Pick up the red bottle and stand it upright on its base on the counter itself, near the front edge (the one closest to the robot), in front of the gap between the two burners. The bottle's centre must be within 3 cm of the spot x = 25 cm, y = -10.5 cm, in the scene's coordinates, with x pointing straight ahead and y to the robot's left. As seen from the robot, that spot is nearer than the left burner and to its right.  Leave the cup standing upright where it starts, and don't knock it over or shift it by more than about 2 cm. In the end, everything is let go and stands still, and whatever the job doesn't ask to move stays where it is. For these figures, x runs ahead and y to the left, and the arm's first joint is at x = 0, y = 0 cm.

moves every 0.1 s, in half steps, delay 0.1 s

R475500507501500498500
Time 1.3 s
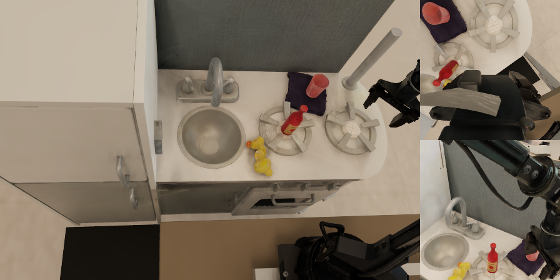C566 R600629325495600498419497559056

R452506513501502496500
R431510518
R423512520499496497500
R424514518498496496500
R428522516499496494500
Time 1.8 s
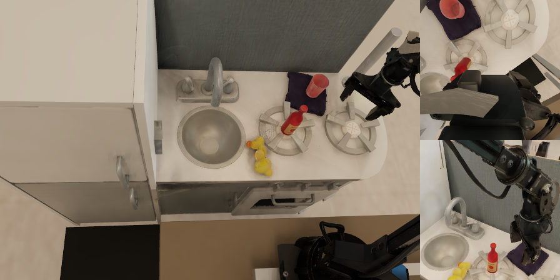C566 R587630329497600500420498560056

R437524515
R446526511
R458524508497498498500
R473520503
R482522502
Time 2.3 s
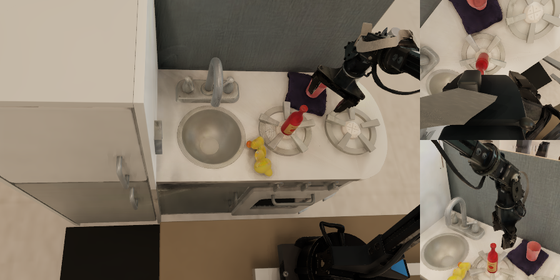C566 R573632333499600502419499558056

R486524503
R490524500
R490522500
R492520502
R490520500
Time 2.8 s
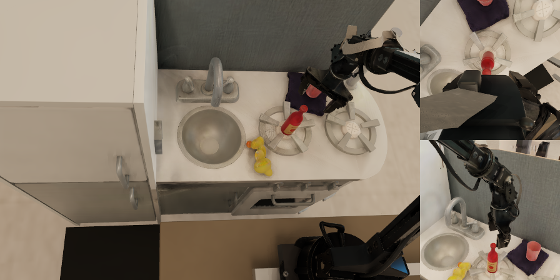C566 R570635334500600501419499558056

R493520500
R493518500
R498514499
R501510498
R501508498
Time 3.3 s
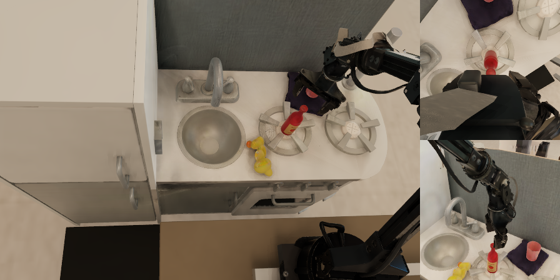C566 R568637334500600501419499558056

R501508498
R504510498
R504510498
R501506498
hold
hold
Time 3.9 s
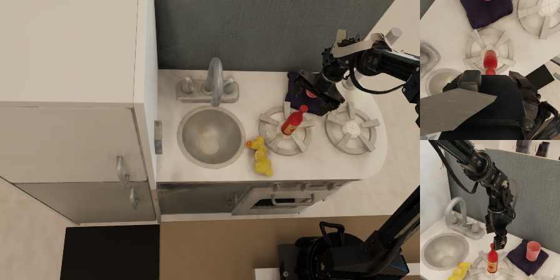C566 R568638334500600500419500559056

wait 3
R498518499
R497532498
R496526495
R496524495498500499500
R498524496
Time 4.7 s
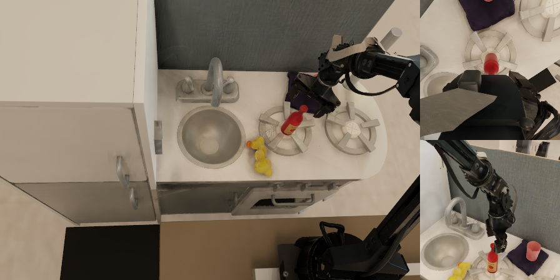C566 R568642335500600502419499559056

R497524493
R497522493
R498514496
R498512496
R499514497
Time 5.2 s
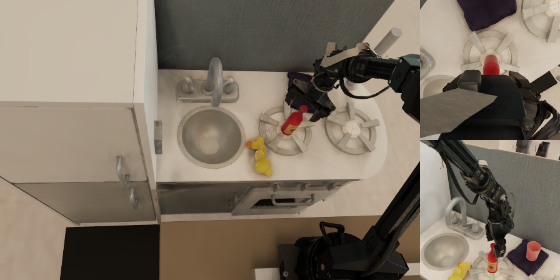C566 R568647335501600501419500559056

R498516496
R498516496
R498508496500500500460
R498504496500500500460
R499500497498500499460
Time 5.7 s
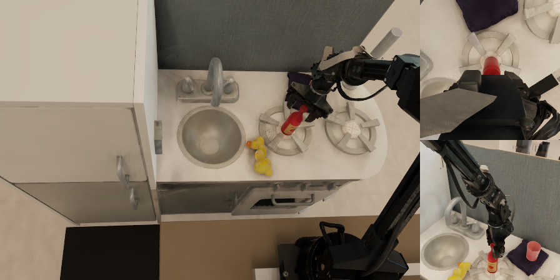C566 R568649335501600502419500559034

R499500497498500499475
R498500496499500502485
R498500496499500502486
R498500499500500500486
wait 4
R502478497
R503454495
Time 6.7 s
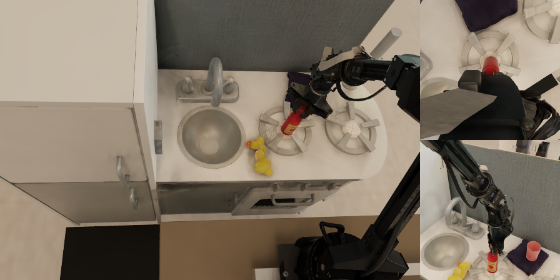C566 R568649335501600502420500559014

R528446478
R553440466500500500490
R567464456
R572486455
R559498460
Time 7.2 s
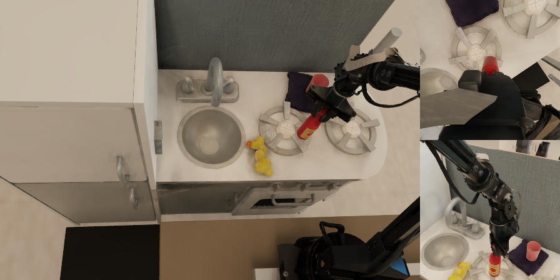C566 R577640325501600498418501557014

R550512469
R544520475
R540522477
R534520479
R523514487
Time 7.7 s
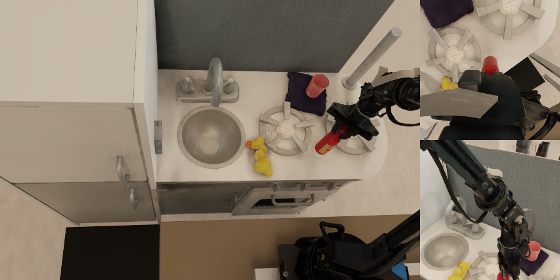C566 R586643320501600501419500559014

R515516493
R509518497
R507518497
R507516497
R508516498
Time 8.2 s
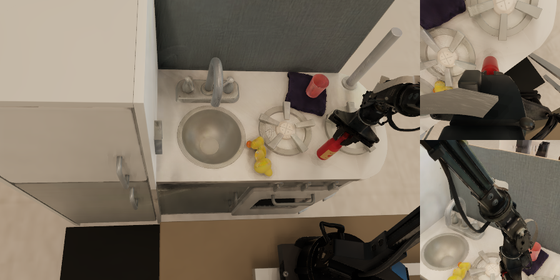C566 R587647319501600501419501559014

R508516498
R507516497
R507510497
R506506499
R507502500
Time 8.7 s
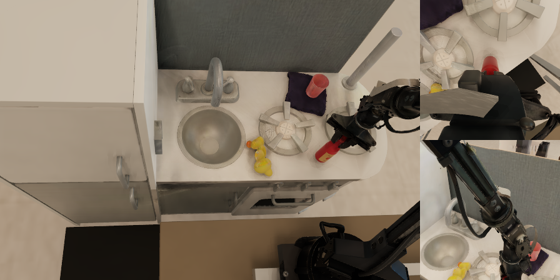C566 R588650318501600500419501559014

R506500502
R506500502
R506500502
R506500502
hold
hold
